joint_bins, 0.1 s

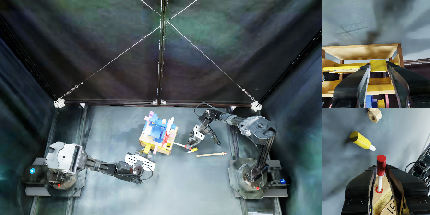R joints -55 19 29 50 68 118, 160 -161 43, -59 44 -68, -67 20 71, 13. L joints -4 18 28 61 52 60, 125 63 56, 67 -22 -71, 30 95 0, 24. Camera -214 21 1231, 45 -3 -89, 0 -100 3

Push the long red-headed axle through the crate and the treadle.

129 129 126 128 128 129 0 128 128 128 128 128 128 54
